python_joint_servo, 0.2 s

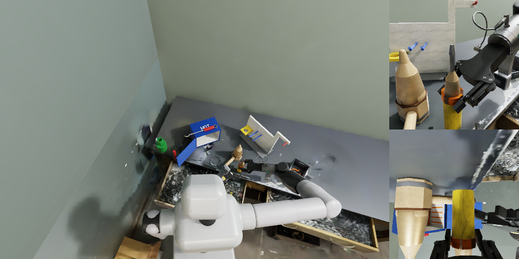R joints 72 87 -112 -94 -119 21 -43, 368 -272 103, 38 80 -46, -90 43 1, 39. L joints -3 3 52 -91 -1 18 -10, 345 -235 62, 47 -83 -31, -87 -49 0, 70. Camera -161 42 1340, 56 -2 -83, -6 -100 -2
right.servo_j([1.265, 1.523, -1.963, -1.637, -2.085, 0.365, -0.751])
right.gripper.move(0.039)
left.servo_j([-0.049, 0.047, 0.909, -1.587, -0.021, 0.306, -0.166])
left.gripper.move(0.070)

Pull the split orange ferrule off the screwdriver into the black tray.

right.gripper.move(0.000)
left.servo_j([-0.057, 0.039, 0.910, -1.569, -0.021, 0.301, -0.165])
left.gripper.move(0.056)
